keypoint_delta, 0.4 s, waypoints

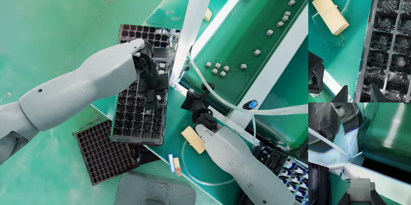R 151 830 217, -9 68 73, 91 36 -22, 17. L 16 708 166, 27 87 -41, -96 26 -8, 23. Camera 918, -1 98 21, 100 1 0

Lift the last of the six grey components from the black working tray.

R530585599593477521582453517 L524500515457521603450537588
